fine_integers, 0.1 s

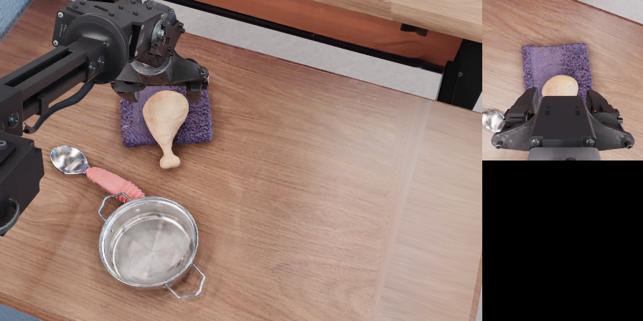R 399 44 80, 32 11 -94, 35 -94 1, 56. Camera 29 -187 620, 50 19 -85, 36 -93 0
39861,4387,7992,-29940,-5482,-5267,5600

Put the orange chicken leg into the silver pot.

39848,4494,7606,-29919,-5424,-5183,5600
